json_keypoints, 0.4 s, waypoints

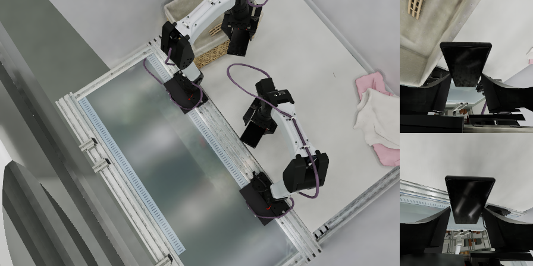R 106 -33 105, 4 -8 -100, 43 -90 9, 75. L 236 289 238, 28 -10 -96, 60 -76 25, 74. Camera -190 -40 1043, 9 13 -99, 81 -58 0
{"right": {"points": [102.3, -23.6, 224.2, 85.9, 9.7, 100.5, 127.0, -75.8, 108.8]}, "left": {"points": [202.8, 300.7, 352.5, 264.0, 253.1, 249.4, 207.8, 325.3, 226.0]}}

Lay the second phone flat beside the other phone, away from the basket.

{"right": {"points": [153.3, -17.8, 199.9, 151.8, -0.7, 78.1, 167.3, -52.3, 82.6]}, "left": {"points": [245.6, 260.4, 313.4, 283.5, 219.4, 204.0, 261.2, 265.6, 191.7]}}
